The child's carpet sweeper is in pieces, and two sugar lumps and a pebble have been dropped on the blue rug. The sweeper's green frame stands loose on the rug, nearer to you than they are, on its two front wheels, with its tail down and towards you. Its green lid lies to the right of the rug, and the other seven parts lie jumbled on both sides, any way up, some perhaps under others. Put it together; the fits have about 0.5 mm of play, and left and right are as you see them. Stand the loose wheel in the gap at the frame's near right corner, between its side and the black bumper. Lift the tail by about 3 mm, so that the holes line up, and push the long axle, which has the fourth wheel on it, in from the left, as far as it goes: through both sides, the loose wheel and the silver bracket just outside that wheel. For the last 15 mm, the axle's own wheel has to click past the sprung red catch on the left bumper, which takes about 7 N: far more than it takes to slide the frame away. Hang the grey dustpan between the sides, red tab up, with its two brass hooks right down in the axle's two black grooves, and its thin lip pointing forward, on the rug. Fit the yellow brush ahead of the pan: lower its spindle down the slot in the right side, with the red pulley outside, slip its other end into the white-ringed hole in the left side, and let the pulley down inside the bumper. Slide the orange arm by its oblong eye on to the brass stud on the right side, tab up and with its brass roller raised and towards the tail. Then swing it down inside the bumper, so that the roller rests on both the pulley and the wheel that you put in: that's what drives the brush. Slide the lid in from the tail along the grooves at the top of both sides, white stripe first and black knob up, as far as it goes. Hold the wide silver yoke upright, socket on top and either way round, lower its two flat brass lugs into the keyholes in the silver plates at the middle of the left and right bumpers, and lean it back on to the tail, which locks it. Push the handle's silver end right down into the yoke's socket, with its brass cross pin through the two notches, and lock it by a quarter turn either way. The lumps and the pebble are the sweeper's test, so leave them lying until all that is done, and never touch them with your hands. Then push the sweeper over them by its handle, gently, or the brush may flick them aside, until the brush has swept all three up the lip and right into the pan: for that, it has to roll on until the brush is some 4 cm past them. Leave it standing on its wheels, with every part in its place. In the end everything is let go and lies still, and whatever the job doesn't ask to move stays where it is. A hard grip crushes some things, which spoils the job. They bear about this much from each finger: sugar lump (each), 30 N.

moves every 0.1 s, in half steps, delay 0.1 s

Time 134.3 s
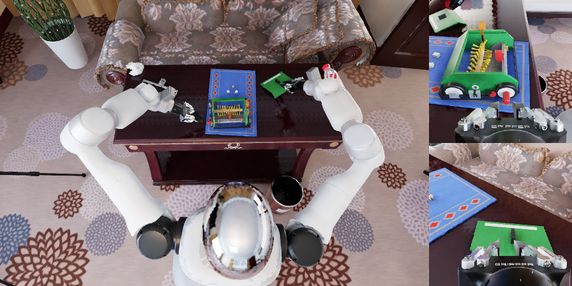C563 R592748472456563564579492561026e622670337 L492748414574567505507500400024e415646338

R513498513490506505500
R513500513490506505500
R509500509496504504500
R504498506
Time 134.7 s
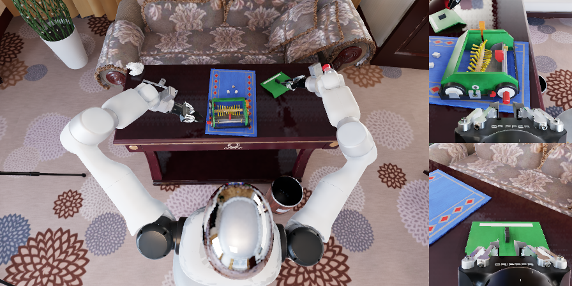C563 R595748474457566561581500558026e619672341 L492748414574567505507500400024e415646338

hold
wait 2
R493512513 L510510499
R486522523 L518518499
R478528524 L522522496
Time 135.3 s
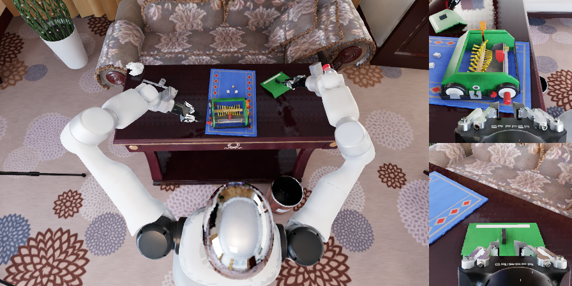C563 R595749476457566562582501557026e618674342 L492748415574567506507501400024e415647338

R487516515 L516514495
R493510513 L516512497
R491510515 L516512499
R487512513 L516512497
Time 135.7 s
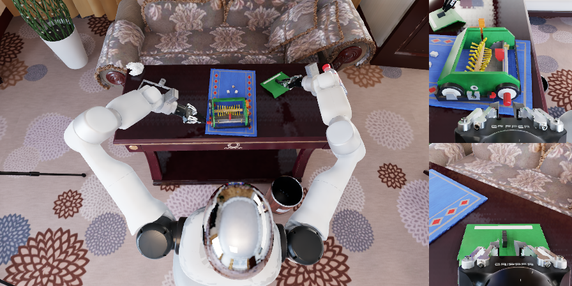C563 R593753479457566561582500557026e613678346 L495751414574567506507501400024e417648340

R489512511 L514510497
R493508509 L514512497
R491510509 L516512497
R491510509 L514512497
